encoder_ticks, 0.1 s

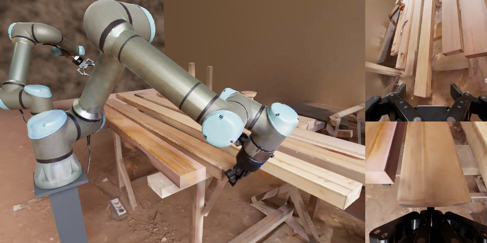R joints 31 -52 84 -99 -75 29, 477 -694 18, 4 46 -88, 100 -2 4, 1. L joints 149 -53 70 -107 -139 -26, 425 890 209, 64 -40 -66, -75 -11 -66, 88. Camera -16 -1124 463, 52 78 -34, 83 -56 0
2403,1453,3005,921,1200,2382,1,3748,1446,2849,836,467,1747,88

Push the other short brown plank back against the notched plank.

2405,1439,3023,914,1203,2384,0,3748,1446,2849,836,467,1747,88
